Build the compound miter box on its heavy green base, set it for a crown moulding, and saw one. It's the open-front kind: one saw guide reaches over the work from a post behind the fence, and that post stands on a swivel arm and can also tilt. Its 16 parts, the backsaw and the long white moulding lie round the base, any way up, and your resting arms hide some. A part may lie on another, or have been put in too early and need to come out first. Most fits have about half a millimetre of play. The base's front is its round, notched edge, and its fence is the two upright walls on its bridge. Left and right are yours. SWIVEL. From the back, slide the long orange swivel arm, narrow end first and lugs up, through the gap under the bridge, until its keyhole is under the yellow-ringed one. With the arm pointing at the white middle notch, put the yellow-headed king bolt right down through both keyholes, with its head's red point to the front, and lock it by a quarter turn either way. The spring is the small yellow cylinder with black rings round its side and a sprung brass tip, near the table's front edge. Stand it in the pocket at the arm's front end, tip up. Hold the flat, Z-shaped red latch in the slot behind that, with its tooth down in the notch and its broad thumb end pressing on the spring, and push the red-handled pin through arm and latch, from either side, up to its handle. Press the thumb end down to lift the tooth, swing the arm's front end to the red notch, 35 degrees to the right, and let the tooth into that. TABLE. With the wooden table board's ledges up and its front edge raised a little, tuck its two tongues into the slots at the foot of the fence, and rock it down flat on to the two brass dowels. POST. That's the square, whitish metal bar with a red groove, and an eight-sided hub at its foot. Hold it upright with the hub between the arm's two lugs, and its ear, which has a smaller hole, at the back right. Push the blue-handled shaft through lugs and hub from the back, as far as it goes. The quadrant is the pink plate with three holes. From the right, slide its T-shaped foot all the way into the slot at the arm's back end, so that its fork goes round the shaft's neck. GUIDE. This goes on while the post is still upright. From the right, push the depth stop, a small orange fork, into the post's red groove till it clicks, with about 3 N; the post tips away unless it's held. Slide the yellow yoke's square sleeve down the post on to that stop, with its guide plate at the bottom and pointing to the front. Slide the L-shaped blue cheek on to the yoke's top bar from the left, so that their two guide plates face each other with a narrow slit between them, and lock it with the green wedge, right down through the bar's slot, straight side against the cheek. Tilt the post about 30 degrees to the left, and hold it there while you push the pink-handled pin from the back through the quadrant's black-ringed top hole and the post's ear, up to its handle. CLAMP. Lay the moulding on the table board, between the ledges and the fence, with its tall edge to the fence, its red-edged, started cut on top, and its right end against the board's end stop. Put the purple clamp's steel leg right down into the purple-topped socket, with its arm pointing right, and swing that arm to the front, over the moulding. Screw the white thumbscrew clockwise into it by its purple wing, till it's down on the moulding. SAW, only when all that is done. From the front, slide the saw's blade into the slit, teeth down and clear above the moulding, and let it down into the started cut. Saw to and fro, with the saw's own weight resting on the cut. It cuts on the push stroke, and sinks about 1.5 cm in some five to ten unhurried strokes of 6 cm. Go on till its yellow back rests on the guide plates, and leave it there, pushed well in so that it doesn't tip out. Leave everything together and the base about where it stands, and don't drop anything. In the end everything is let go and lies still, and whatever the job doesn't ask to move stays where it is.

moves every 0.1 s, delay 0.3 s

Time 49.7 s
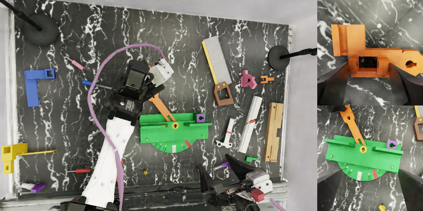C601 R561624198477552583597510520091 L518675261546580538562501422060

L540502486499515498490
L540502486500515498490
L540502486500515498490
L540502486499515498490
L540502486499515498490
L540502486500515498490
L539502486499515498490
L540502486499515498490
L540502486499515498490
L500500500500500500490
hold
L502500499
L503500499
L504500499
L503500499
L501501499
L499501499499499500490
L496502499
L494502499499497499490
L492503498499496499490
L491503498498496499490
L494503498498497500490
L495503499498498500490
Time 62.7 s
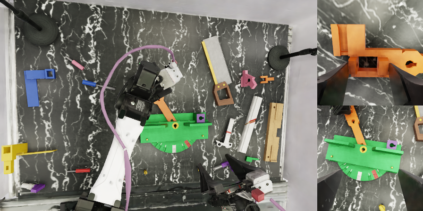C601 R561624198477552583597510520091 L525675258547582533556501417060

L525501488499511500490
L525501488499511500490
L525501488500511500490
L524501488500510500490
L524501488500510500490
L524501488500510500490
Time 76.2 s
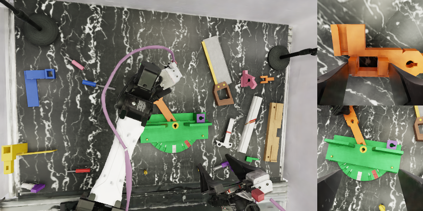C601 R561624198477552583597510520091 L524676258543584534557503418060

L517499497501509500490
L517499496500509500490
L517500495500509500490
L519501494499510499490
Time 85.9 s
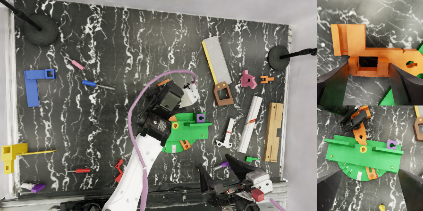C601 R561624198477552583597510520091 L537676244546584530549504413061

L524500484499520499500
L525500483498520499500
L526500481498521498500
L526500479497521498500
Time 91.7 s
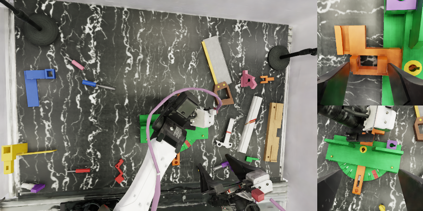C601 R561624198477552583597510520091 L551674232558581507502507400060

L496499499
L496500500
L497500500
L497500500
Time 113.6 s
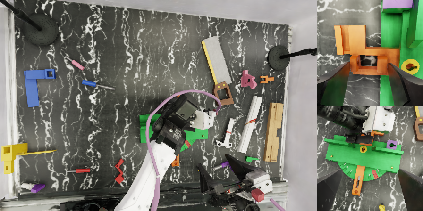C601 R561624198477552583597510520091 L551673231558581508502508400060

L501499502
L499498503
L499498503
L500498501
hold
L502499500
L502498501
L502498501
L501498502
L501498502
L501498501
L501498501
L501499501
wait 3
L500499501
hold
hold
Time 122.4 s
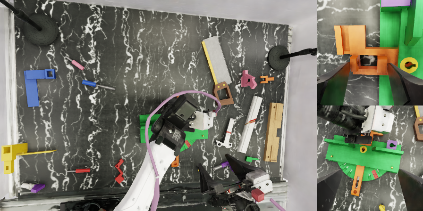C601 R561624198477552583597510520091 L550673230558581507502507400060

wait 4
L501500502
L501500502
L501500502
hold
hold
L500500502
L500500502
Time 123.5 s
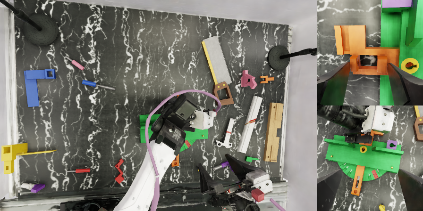C601 R561624198477552583597510520091 L551673231558581507502507400059

L500500502
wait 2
L497503499499500501507
L496505497
L496505497
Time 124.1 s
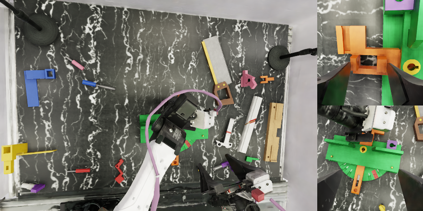C601 R561624198477552583597510520091 L552672232559580509502509400057

L496505497498500502507
L496505496
L496505497
L497505497499500502507
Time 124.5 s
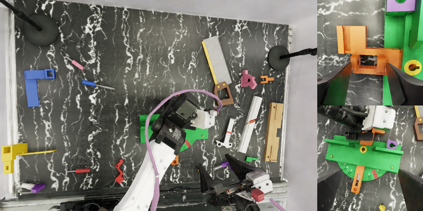C601 R561624198477552583597510520091 L552672232560580509502509400055

L497504497
L497504497
L497504497499500502507
L498504497
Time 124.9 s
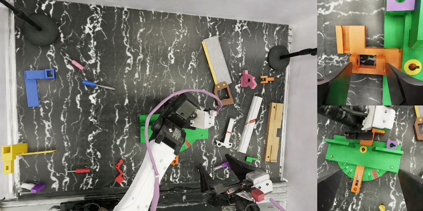C601 R561624198477552583597510520091 L551672232560580508502509400051

L498504498
L498503499499500501507
L499503499
hold
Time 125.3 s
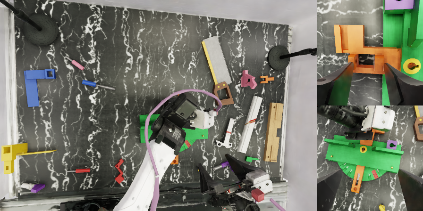C601 R561624198477552583597510520091 L551672232559580508502508400049

L500501500500500500507
hold
hold
L500499500500500500507
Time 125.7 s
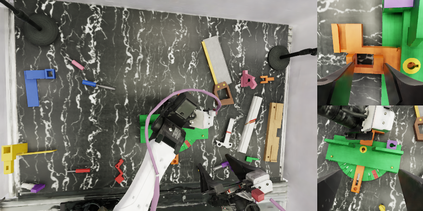C601 R561624198477552583597510520091 L551673231558581507502508400046

hold
hold
L501499501501500500507
hold
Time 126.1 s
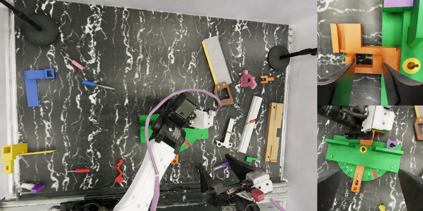C601 R561624198477552583597510520091 L551673231558581507502507400042

L501499501501500500536
L501499501501500500538
L501499500501500500528
hold
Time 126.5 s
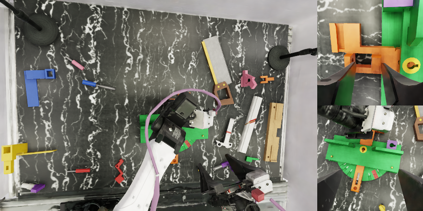C601 R561624198477552583597510520091 L551673231558581507502507400049

hold
hold
hold
L500499501499500498500
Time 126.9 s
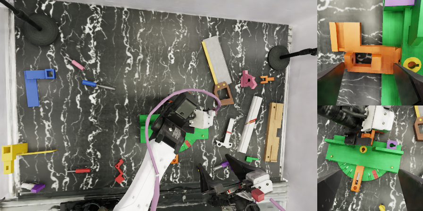C601 R561624198477552583597510520091 L550673231558581508502508400077

L499498502498500497500
L499498502496501496500
L499498502495501495500
L499498502494501494500
L500497501494502494500
L502495501494502494500
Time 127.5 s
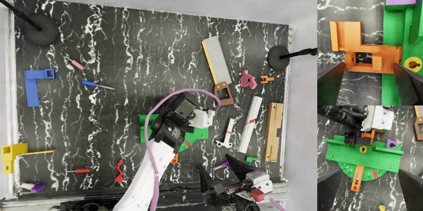C601 R561624198477552583597510520091 L550674232558581507502507400077

L503494500494503493500
L503494500494503493500
L501495499493503493500
L502495499494502494500
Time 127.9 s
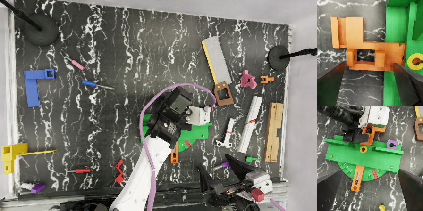C601 R561624198477552583597510520091 L549674233561579505503504400077

L503495498495502495500
L504494497496502496500
L504494497497502497500
L504495498497502497500
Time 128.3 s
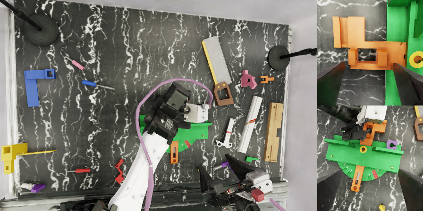C601 R561624198477552583597510520091 L548674234563578502502500400077

L503496498497501497500
L501498498498501498500
hold
hold
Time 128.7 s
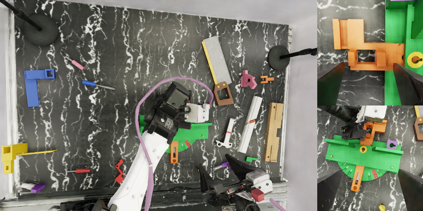C601 R561624198477552583597510520091 L549673233565576500501499400077

hold
hold
hold
L502502502500500500508
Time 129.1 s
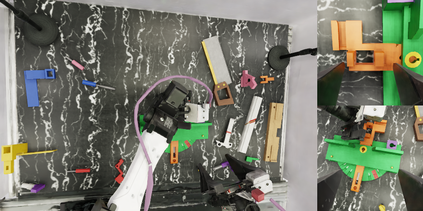C601 R561624198477552583597510520091 L549672233566576498500497400077

L503503503500500500508
L504505504501500500506
L504505503
L505505502
L506504502
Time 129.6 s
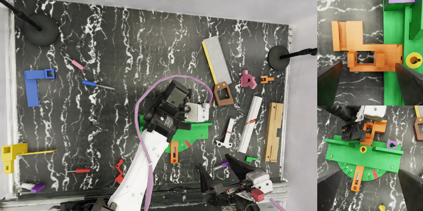C601 R561624198477552583597510520091 L549673233565576498500497400085

L508504502
L509505503
L507503503
L506502503
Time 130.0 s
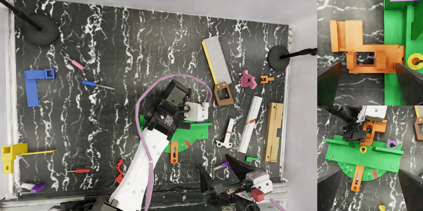C601 R561624198477552583597510520091 L549675233565576497500496400085

L506500503
L506499503
L506500502
L506500502
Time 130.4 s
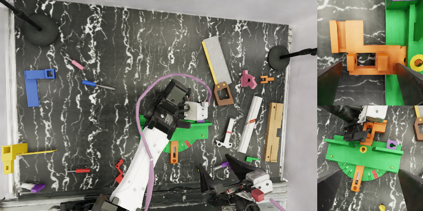C601 R561624198477552583597510520091 L549676233565576497500496400085

L505500502
L504500501
L502501500
hold
hold
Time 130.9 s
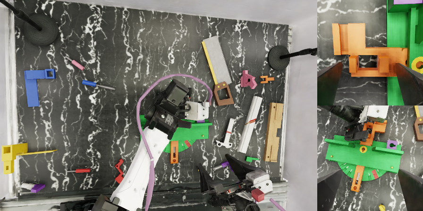C601 R561624198477552583597510520091 L551675234566575498500498400085

L498501501
L498501500
L498501500
L498501500
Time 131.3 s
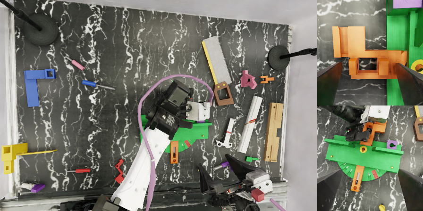C601 R561624198477552583597510520091 L551675234566575499500498400085

hold
hold
hold
hold
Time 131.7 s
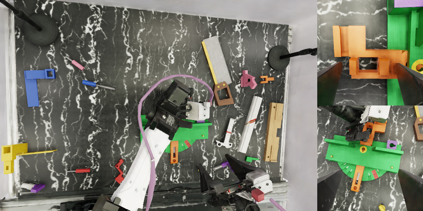C601 R561624198477552583597510520091 L551675234566575499501498400085

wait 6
L499500499499501500495
L499500499499501500495
L499500499499500500494
L500500500499500500494
L501500500500500500495
L500500501500500500494
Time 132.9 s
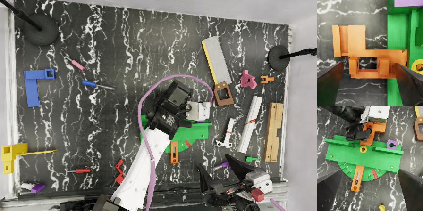C601 R561624198477552583597510520091 L551676234565576499501498400080

L500500501500500500494
L500500501500500500495
L501500501500500500494
L501500501500500500494
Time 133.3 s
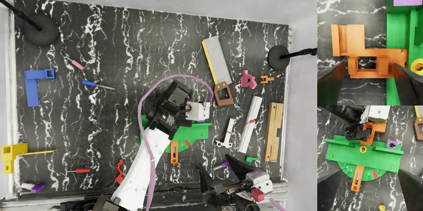C601 R561624198477552583597510520091 L551676234565576498501497400072

L501499501500500500494
L500499500500500500494
L500500500500500500494
L500500500500500500494
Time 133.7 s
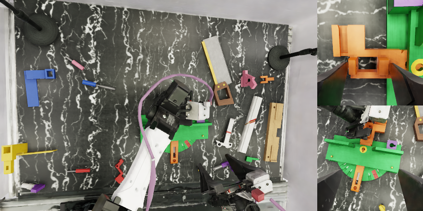C601 R561624198477552583597510520091 L551676234565576498501497400065

L500499500500500500494
L500499500501500500495
L500500500501500500495
L499500500500500500507
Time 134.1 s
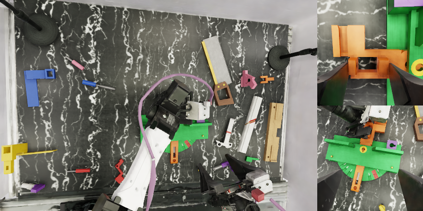C601 R561624198477552583597510520091 L551676234565576498501497400060

hold
hold
hold
L500500498
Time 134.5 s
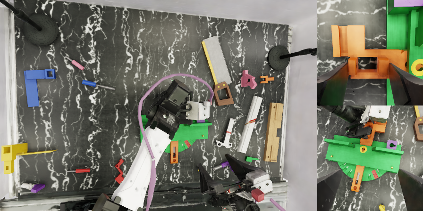C601 R561624198477552583597510520091 L551676234565576498501497400060

L499500496500499500500
L498500495
L497500494500498500500
L497500492
L496500491500497500500
L497500492
L497500493
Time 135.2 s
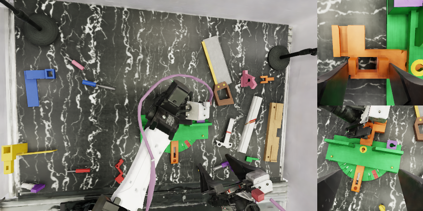C601 R561624198477552583597510520091 L551676234566575499502497400060

L498500494
L498500495
L498500495
L498501495
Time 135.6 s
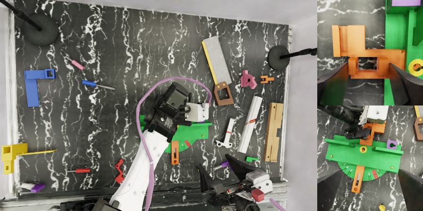C601 R561624198477552583597510520091 L551676233567575500503498400060

L498501496
L499501496
L499500497
L499500497
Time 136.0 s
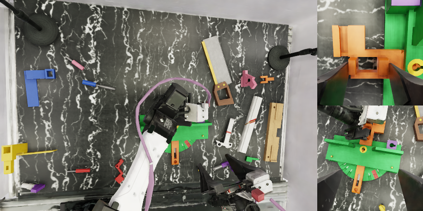C601 R561624198477552583597510520091 L550676233567575501504498400060

L499500498
L499500498
hold
hold
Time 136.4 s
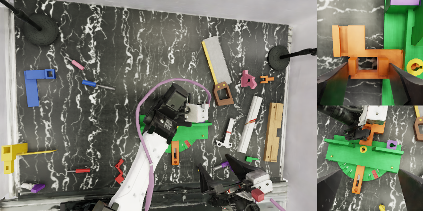C601 R561624198477552583597510520091 L550676232566575501504498400060

L500500498
L500500497
L500500496
L499500497
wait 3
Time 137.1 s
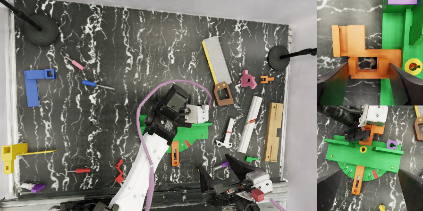C601 R561624198477552583597510520091 L550676231565576501504498400060

hold
L501500500500500499514
L501500500500500499512
L500500500500500500509
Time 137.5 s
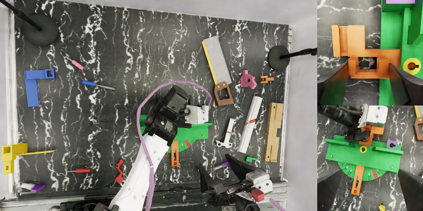C601 R561624198477552583597510520091 L550676231565576501504498400060

hold
hold
hold
hold
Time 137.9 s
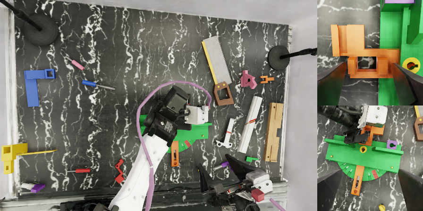C601 R561624198477552583597510520091 L550676230565576501504498400072

hold
hold
hold
L501500500
L501499499
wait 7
L498492498
L494483499
L492475499
L491467502
L494468504
L496472505502500497500
L499478506502501497500
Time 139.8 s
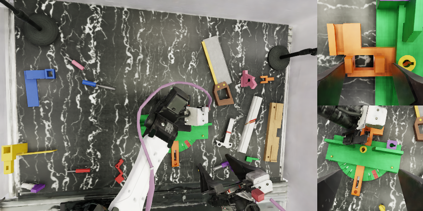C601 R561624198477552583597510520091 L549675229563577500504497400071

L501480509503501496500
L502481510504501495500
L503482512504500495500
L503483511504500495500
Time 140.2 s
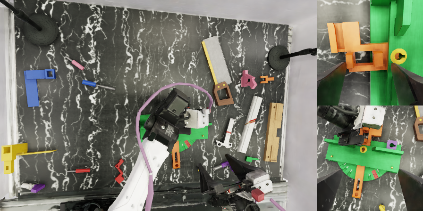C601 R561624198477552583597510520091 L547672227562579497503494400071

L503485510504500495500
L502490506502500496500
L502495502
L503498501
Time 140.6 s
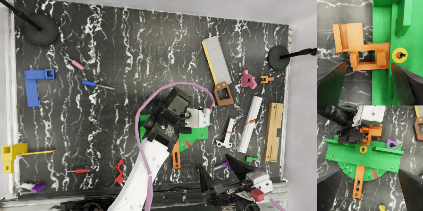C601 R561624198477552583597510520091 L547669229563577499504496400071

L503500501
L502500502
L502500502
hold
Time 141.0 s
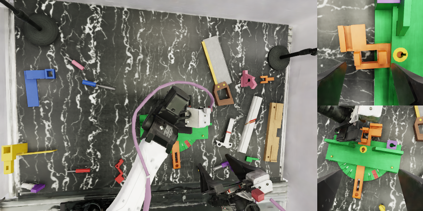C601 R561624198477552583597510520091 L547667229565576499503496400071

hold
hold
hold
L500502499
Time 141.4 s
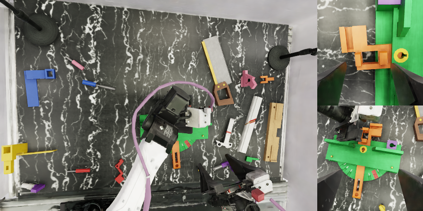C601 R561624198477552583597510520091 L548667230565576500503497400071

L500502499
L500502499
L498496499497497502500
L496489498495494504500
L495488497491488507500
L492493493486482510500
L489504489483478513500
L488513485480476515500
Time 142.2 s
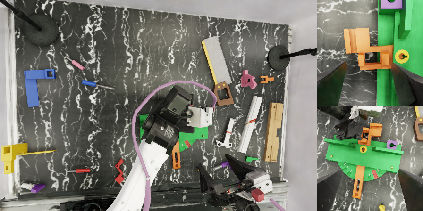C601 R561624198477552583597510520091 L549662231567575502506498400071

L489519483479475516500
L490522484479474517500
L490524485480473517500
L489524486481473517500
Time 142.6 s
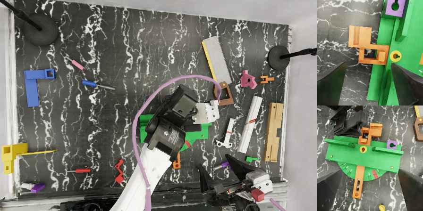C601 R561624198477552583597510520091 L548656231562578506524489404071

L489524487483473517500
L490522488484474516500
L490522489486475516500
L491522489486476515500
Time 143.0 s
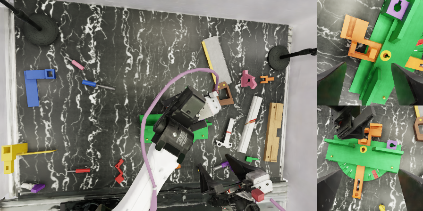C601 R561624198477552583597510520091 L548657229553585508546479414071

L491523489487476515500
L491522490488475515500
L491522490489475515500
L492522491490475515500
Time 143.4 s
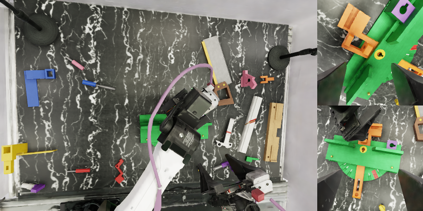C601 R561624198477552583597510520091 L548658228544589510564476427071

L492522492491476515500
L492522492491476515500
L491523492492475515500
L491523492492474516500
